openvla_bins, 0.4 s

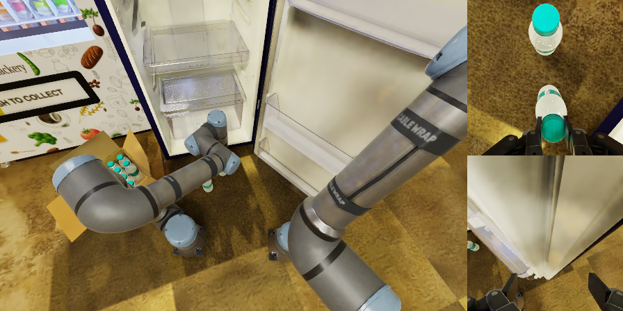R 466 -71 467, 3 5 100, 100 6 -3, 88. L -63 17 1089, 0 52 85, -76 -56 35, 30. Camera 1087, -1 -53 -85

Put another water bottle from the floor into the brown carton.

128 128 128 128 128 128 255 107 110 93 128 127 129 59
